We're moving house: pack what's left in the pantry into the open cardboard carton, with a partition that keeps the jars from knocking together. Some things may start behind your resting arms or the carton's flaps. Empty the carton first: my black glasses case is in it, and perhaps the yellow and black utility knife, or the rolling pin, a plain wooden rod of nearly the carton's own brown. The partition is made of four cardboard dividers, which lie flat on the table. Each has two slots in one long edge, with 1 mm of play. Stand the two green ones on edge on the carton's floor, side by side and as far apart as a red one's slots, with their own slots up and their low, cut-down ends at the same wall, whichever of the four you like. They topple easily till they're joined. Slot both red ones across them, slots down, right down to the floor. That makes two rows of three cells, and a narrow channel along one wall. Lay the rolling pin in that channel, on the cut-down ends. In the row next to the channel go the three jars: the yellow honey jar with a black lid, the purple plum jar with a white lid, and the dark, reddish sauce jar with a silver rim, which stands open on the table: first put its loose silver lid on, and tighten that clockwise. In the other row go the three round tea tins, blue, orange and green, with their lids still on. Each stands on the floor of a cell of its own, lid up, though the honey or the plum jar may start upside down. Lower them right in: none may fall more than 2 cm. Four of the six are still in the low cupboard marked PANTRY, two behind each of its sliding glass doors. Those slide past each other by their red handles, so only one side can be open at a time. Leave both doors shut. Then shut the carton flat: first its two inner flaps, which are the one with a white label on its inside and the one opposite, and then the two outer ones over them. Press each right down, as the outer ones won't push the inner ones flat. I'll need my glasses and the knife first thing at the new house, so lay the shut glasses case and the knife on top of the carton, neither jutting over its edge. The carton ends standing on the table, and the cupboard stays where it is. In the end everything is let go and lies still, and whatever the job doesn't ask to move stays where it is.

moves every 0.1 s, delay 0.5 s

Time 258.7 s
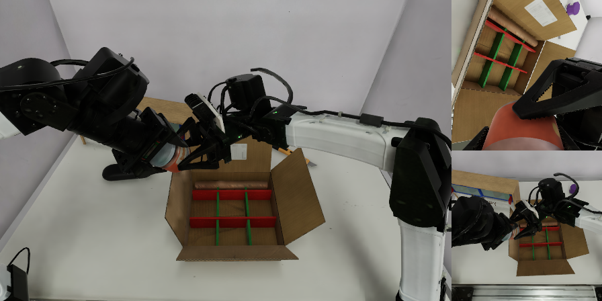C542 R476591345416512448553500415059 L478591346552577537566436539059

R502494497 L500504501
R502494498 L500504501
R502494498 L496500496498501502500
R502494499 L491496492497502502500
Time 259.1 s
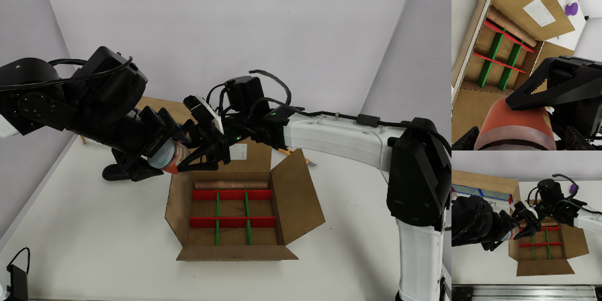C542 R476592346416512448552498415059 L478590347553576538565435539079

R501494498 L489492490497503501500
R501495498 L489487488497503500500
R501495499 L490481489498503498500
R502495499 L491478490499502496500
R502495499 L493483492499502497500
R501495499 L495489494498502498500
